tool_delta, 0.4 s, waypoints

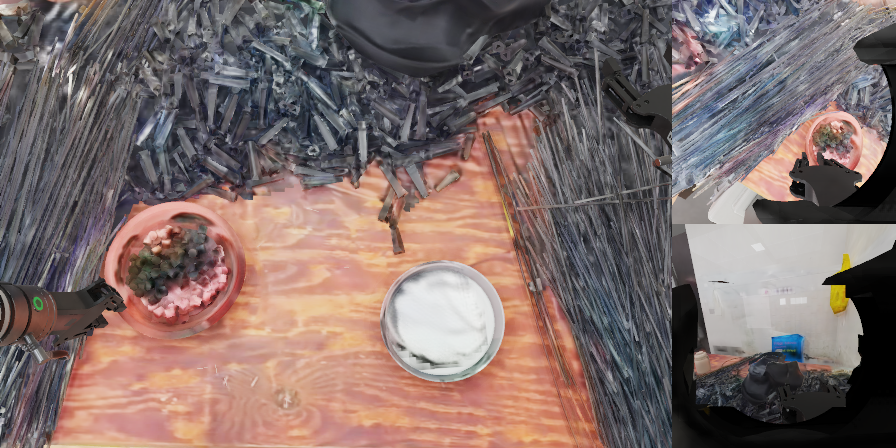R 316 658 352, -25 29 92, 97 2 26, 62. L -268 826 124, 21 96 16, 75 -26 60, 22. Camera 908, 0 96 27, 100 0 0

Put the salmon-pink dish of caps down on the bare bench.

L499499536500503491499
